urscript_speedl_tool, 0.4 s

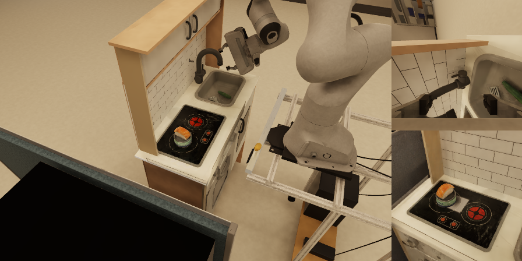R 129 659 1066, -90 42 -11, 43 88 -19, 77. Camera 825, 0 73 69, 100 0 0

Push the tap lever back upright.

speedl(in_tool([-0.015, 0.018, -0.057, -0.04, -0.02, -0.03]), a=5)
rq_move(0)
